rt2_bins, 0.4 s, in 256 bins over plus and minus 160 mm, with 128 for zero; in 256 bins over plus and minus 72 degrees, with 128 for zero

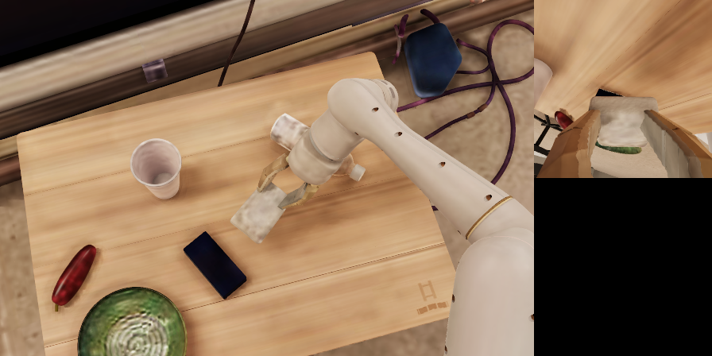R 578 -109 117, -13 51 -85, -78 -58 -23, 61. Camera 161 31 1325, 35 -11 -93, -29 -96 0

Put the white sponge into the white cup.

0 144 152 185 132 80 167 200
